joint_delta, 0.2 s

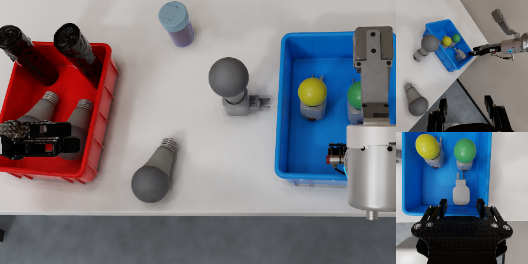R joints 57 43 -59 -83 116 51 -58, 546 -271 111, 37 -1 -93, -2 -100 1, 49. L joints -66 50 64 -78 -97 54 -25, 519 86 276, 20 -84 -50, -54 -52 66, 61. Camera 290 -214 870, 35 21 -91, 4 -98 -21

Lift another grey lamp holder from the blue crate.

R520454489582484521522499 L501501499498498499500499
